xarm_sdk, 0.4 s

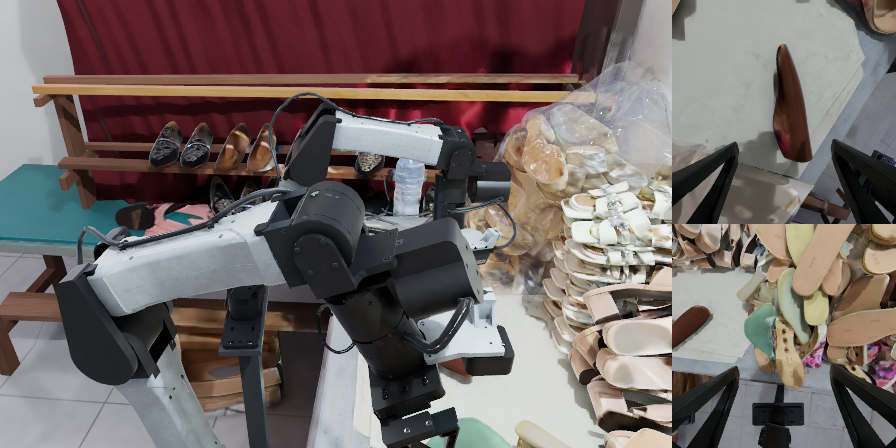R 269 -268 305, 45 2 -89, 0 -100 -3, 98. L 384 166 142, -3 -34 -94, -87 -45 19, 97. Camera 159 -651 763, 2 85 -52, 100 -3 0
right.set_servo_cartesian([269.4, -268.3, 304.7, -178.4, -26.8, -0.7])
right.set_gripper_position(850)
left.set_servo_cartesian([383.9, 165.8, 142.4, 168.5, -16.5, -59.6])
left.set_gripper_position(840)

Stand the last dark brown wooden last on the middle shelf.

right.set_servo_cartesian([269.3, -268.1, 304.7, -178.3, -26.8, -0.6])
left.set_servo_cartesian([381.1, 158.8, 144.0, 165.7, -18.6, -59.4])
left.set_gripper_position(850)
